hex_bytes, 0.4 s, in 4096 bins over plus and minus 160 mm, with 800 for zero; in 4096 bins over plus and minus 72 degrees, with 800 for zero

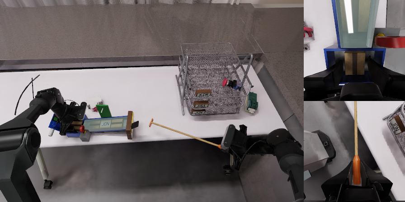R 286 656 246, -35 89 28, 39 -14 91, 16. L -344 745 381, 10 99 -1, -4 -1 -100, 57. Camera 773, 1 82 58, 100 -1 0

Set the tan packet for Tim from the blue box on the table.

800800800800800800FFF7FE8007F48037FF7F67D0
